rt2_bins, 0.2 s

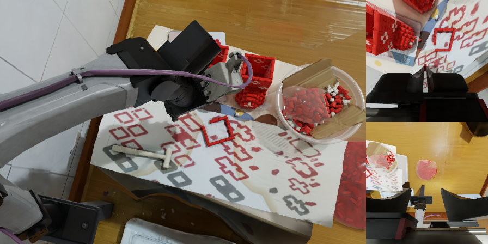R 272 -451 320, 47 -3 -88, -1 -100 2, 87. L 301 127 77, 15 -29 -95, -89 -45 -1, 6. Camera 132 49 639, 23 14 -96, 19 -98 -9

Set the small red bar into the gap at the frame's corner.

0 128 128 128 128 128 128 0 129 119 127 128 128 127 255
